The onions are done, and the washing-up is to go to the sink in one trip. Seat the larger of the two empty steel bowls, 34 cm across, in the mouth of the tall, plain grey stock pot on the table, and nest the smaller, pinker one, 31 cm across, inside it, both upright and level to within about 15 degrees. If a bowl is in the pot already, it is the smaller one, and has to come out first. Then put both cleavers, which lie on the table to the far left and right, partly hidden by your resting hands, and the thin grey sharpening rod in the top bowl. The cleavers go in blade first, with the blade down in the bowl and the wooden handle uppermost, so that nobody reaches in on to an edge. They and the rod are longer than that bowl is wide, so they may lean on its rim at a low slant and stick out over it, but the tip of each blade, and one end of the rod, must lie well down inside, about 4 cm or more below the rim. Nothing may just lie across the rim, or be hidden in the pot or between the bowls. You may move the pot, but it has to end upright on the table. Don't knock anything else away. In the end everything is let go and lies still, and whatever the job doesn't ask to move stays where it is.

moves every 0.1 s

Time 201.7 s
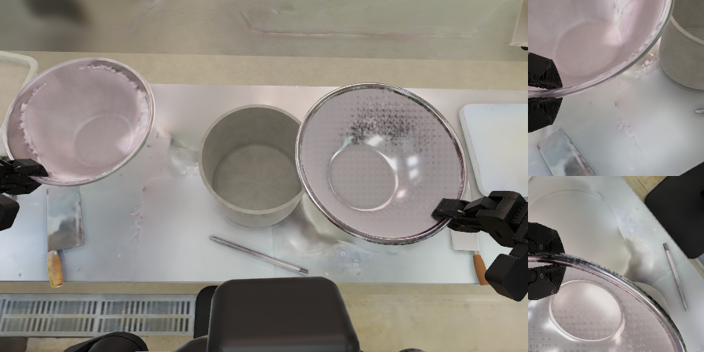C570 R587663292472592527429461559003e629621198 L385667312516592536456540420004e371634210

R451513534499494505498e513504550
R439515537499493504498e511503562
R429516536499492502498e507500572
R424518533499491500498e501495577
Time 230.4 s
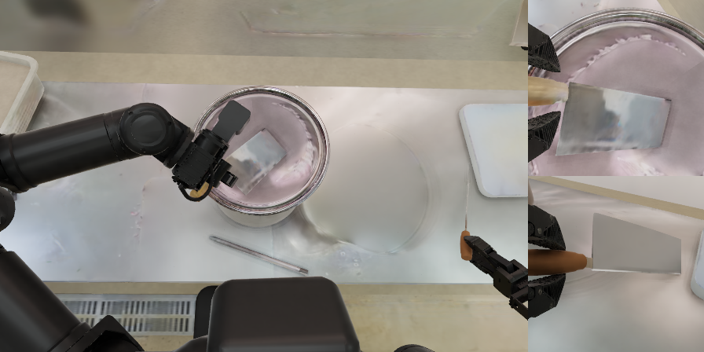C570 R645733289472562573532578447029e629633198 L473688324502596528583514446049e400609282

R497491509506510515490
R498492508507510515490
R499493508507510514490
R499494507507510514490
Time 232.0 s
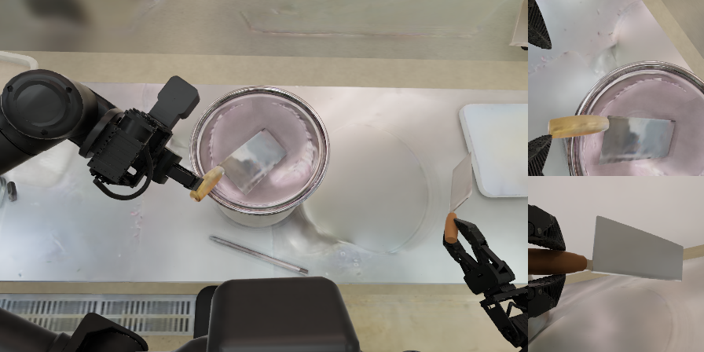C570 R619702296474530592479591464029e618628177 L454662317503596528583514446094e389596264

R504497500 L498500500
R503497502
R502496502
R502496502
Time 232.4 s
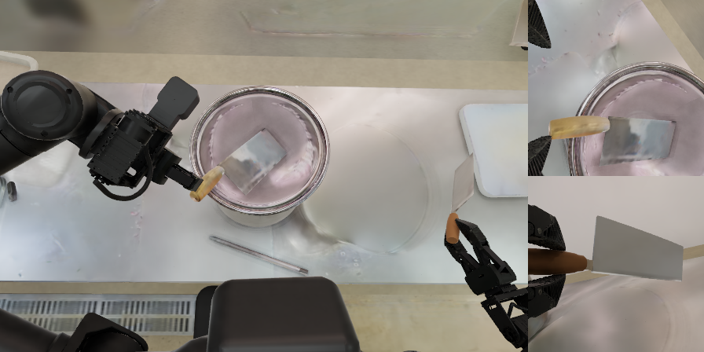C570 R620702296475531592479591464029e618628177 L454662317502596529583514446095e389595264

R501497501
hold
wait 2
R491494508502497500490e503500504
R465478525506487500490e512502517
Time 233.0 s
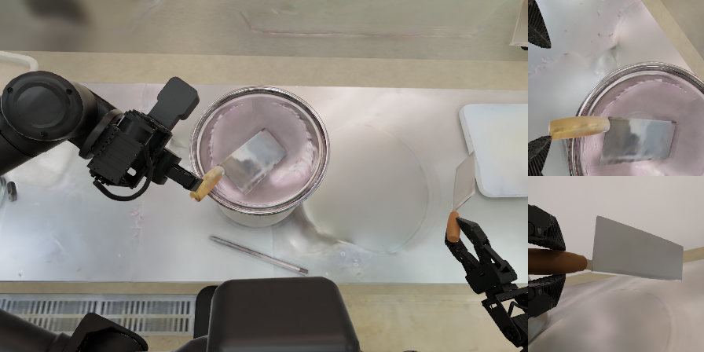C570 R618700298473529592480592466029e619628179 L454662317502596529583514446095e389595264

R429457544512473499490e524503537
R396438551517461500490e532503556
R377430539519454500490e533502571
R370430517519451500490e528498578
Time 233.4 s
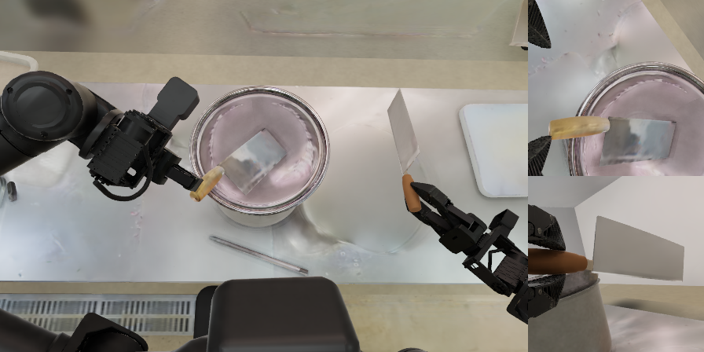C570 R577677312428509569494598481029e629629199 L454662317502596529583515446095e389595264

R379436495517452500490e519495579
R397448479514457499490e511493572
R424462475511466499490e504492558
R455478481506479499490e501494537
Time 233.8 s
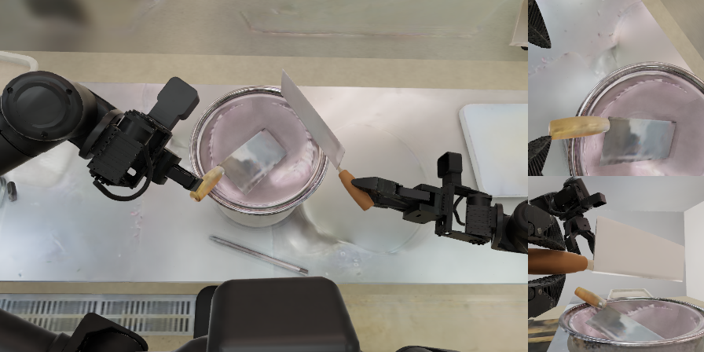C570 R541657305403501523500600498029e633626224 L454662317502596529583515446095e389595264

R482493492502491499490e500498516
R496501498
hold
hold
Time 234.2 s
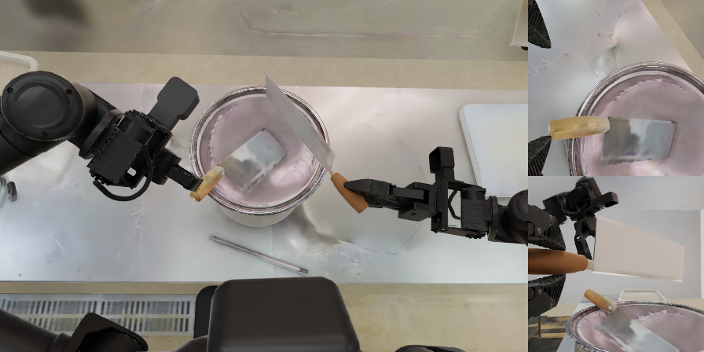C570 R539656303402501519501600499029e633626228 L454662317502596529583515446095e389595264

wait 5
R500508505499498497490
R500515509497496493490
R500524514495493488490
R500526517495492486490
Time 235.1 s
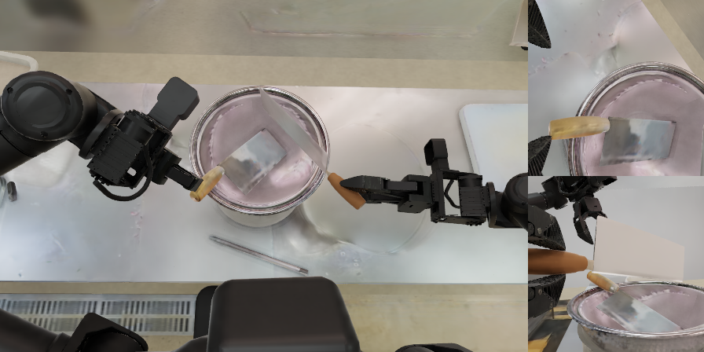C570 R539664307402514512514599494029e632625236 L454662317502596529583515446095e389595264

R499516513497495492490
R498513510499494492490
R499517510499493489490
R499516511499494489490
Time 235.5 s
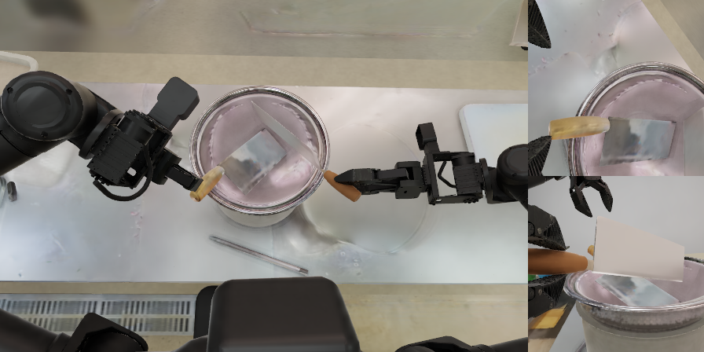C570 R539671311404527504527596493029e629623247 L454662317502596529583515446095e389595264

R498511506504494489490
R497511502508493487490
R496507500510493485490
R495502499511493486490
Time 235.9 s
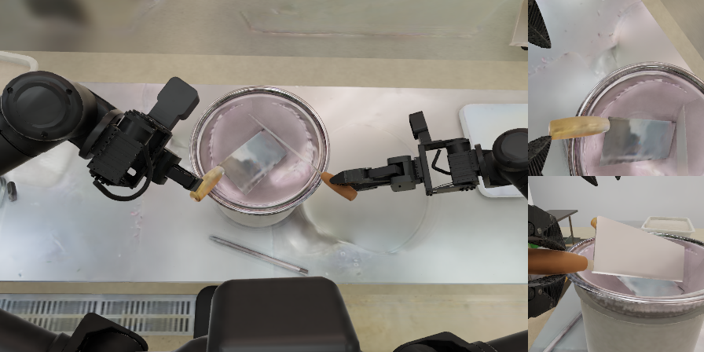C570 R539677312412547499547588506029e627620252 L454662317502596529583515446095e389595264

R496500498512492486490
R496499499512492486490
R496498499512492486490
R496499499512493486490
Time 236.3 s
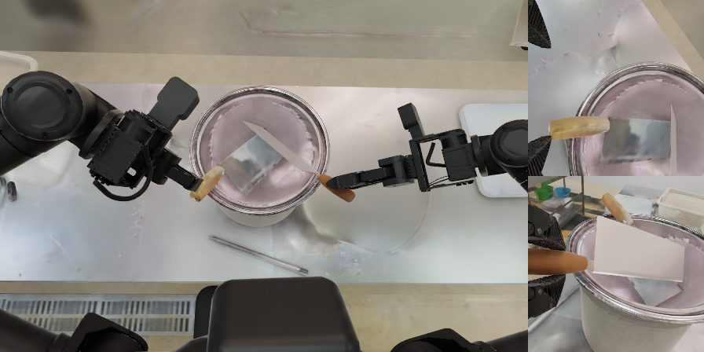C570 R538678311422563498561576523029e627617252 L454662317502596529583515446095e389595264

R496499499512493485490
R496499499512492485490
R496498499512492486490
R497499499512492486490
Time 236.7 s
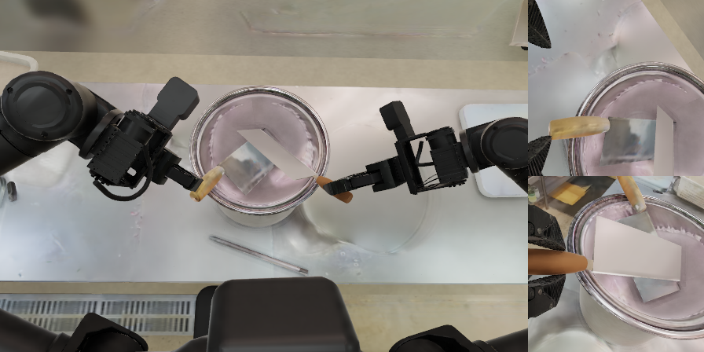C570 R537679310439579503572554542029e626613254 L454662317502596529583515446095e389595264

R497499499512493486490
R497499499512493486490
R497499498509494488490
R497499498507495491490
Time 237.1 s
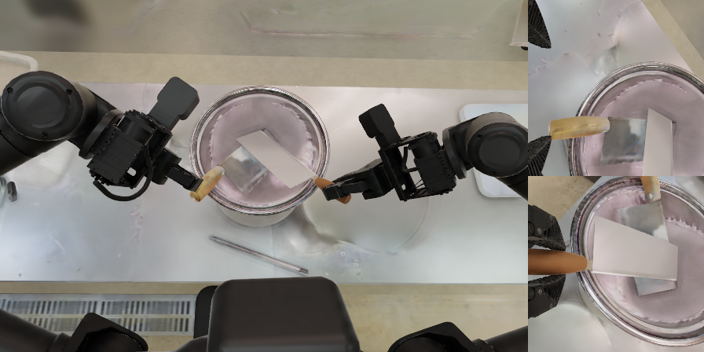C570 R537679310453588511576534555029e624609256 L454662317502596529583515446095e389595264

R498499499504497496518
R500500500501499499518
R501500501500500499516
R502502501500500499508
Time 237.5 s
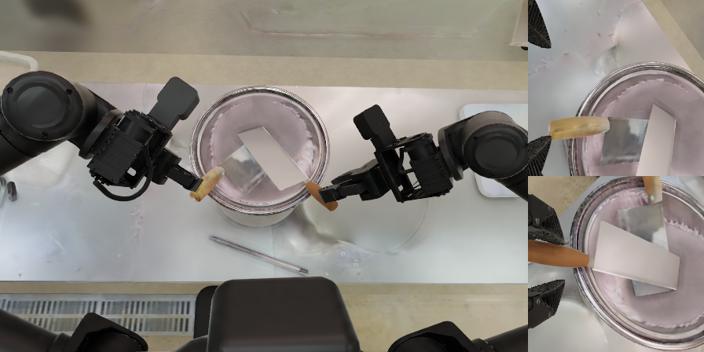C570 R536679310454588512576531557044e624608256 L454662317502596529583515446095e389595264

R502502500
R503502500
R502502500
R501501500
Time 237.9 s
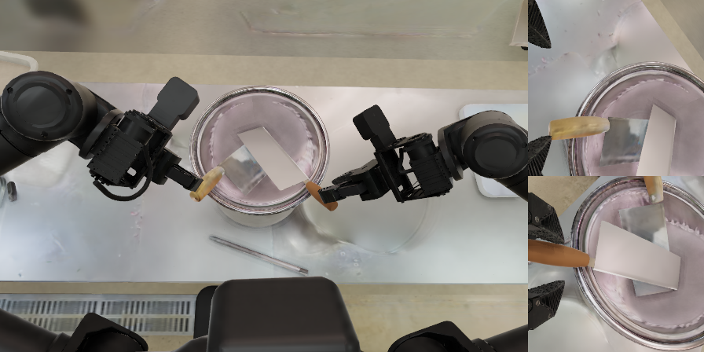C570 R536679310455588512576531557046e624608256 L454662317502596529583515446095e389595264

hold
hold
hold
R503493499
R505486499
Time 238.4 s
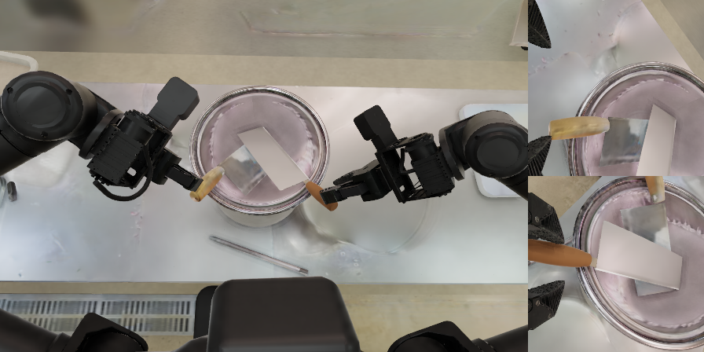C570 R537678309455589511576531557046e624608256 L454662317502596529583515446095e389595264

R507478500
R507474500
R497471495505495500500
R487470490508490500500
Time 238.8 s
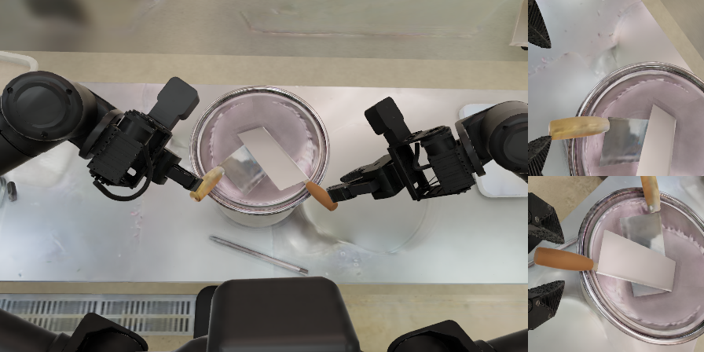C570 R538668307455588512574529561046e624605254 L454662317502596529583515446095e389595264

R488480491506492500500
R495492498503497499500
R499499500
hold
